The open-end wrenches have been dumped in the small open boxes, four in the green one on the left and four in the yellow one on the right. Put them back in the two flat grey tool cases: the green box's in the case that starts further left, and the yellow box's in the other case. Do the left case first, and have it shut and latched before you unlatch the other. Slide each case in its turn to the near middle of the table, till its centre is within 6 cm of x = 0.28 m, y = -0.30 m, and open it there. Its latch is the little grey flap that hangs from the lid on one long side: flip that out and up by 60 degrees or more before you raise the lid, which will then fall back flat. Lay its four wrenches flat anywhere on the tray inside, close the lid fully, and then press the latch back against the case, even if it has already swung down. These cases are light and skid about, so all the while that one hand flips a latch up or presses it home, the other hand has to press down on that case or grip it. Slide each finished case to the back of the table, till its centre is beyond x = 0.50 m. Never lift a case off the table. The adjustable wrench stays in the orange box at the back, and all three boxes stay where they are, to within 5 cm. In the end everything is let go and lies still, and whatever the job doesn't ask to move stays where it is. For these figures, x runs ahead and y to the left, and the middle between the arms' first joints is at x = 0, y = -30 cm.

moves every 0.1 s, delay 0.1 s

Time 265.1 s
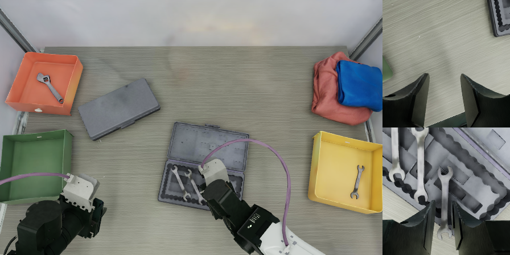C568 R516710281471580553588501547021 L441686273529567568592500461045

R487476524511503508490
R488480519510502507490
R492486513507501505490
R495491507504500503490
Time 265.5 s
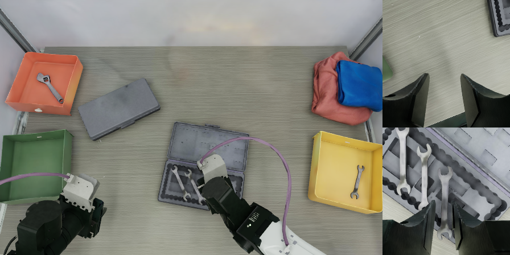C568 R513706285468574560589502545021 L441686273529567568592500461045

R497494504502500502490
R499496502
R500497501
R500498500
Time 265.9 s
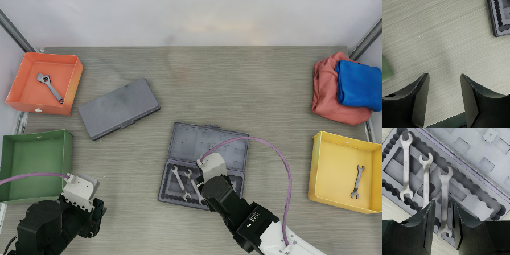C568 R512705286467572561589503545021 L441686273529567568592500461045

hold
hold
hold
hold
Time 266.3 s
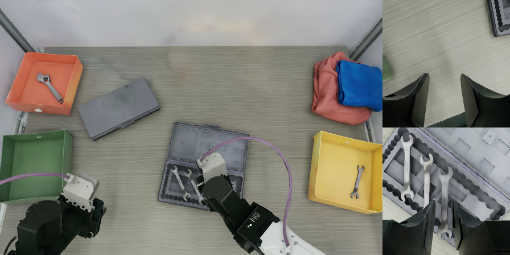C568 R512704286467572561589503545021 L441686273529567568592500461045

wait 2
R501506500497500497490
R502512500495500495490
R502520501494500494490
R503532499492500492490
R506537495492500492490
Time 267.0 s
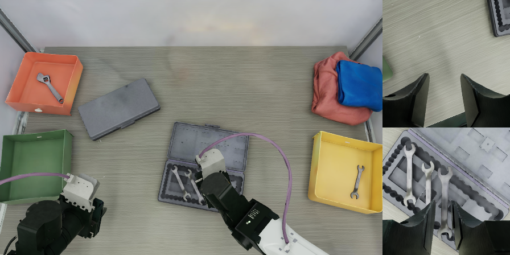C568 R511704289468572561590502544021 L441686273529567568592500461045

R506532494494499493490
R505521494496499496490
R504515495497499497490
R504515495497499497490
